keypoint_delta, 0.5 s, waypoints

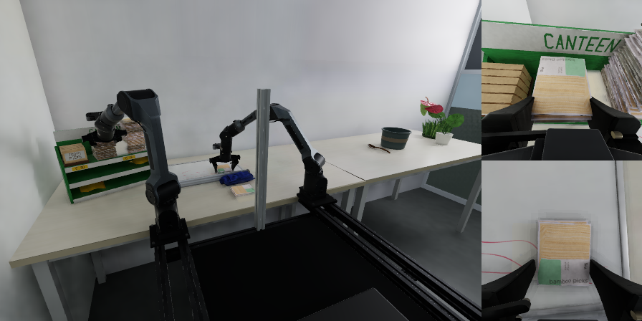R -84 501 1183, -9 95 29, 95 -2 33, 87. L -589 301 985, -51 63 59, 76 0 65, 69. Camera 519, 0 36 93, 100 -1 0

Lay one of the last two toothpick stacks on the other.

R508462495527498508467501488 L499506504515498514485498490
